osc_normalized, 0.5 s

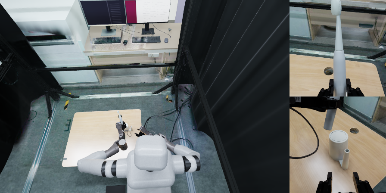R 386 91 120, 50 73 -47, 82 -57 0, 41. L 461 238 200, 94 9 -32, 12 -99 7, 23. Camera -128 26 1499, 56 -2 -83, -6 -100 -1

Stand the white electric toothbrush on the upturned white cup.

[-0.006, 0.004, -0.007, 0.001, 0.006, 0.001, -0.19, 0.045, -0.065, 0.020, 0.084, -0.338, -0.078, 1.00]
